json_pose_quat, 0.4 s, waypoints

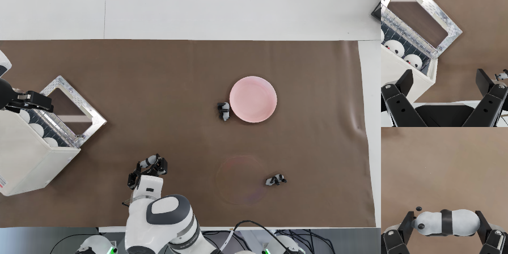R 407 151 93, 59 12 -80, 42 -89 17, 80. L 556 413 325, -9 -2 -100, -1 -100 2, 88. Camera 448 -7 879, 11 0 -99, 0 -100 0
{"right": {"position": [0.407, 0.151, 0.093], "rotation": [0.013, 0.919, 0.233, 0.317], "gripper": 0.080}, "left": {"position": [0.556, 0.413, 0.325], "rotation": [0.010, 0.999, -0.003, -0.047], "gripper": 0.088}}

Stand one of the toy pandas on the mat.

{"right": {"position": [0.399, 0.195, 0.046], "rotation": [-0.040, 0.869, 0.306, 0.386], "gripper": 0.040}}
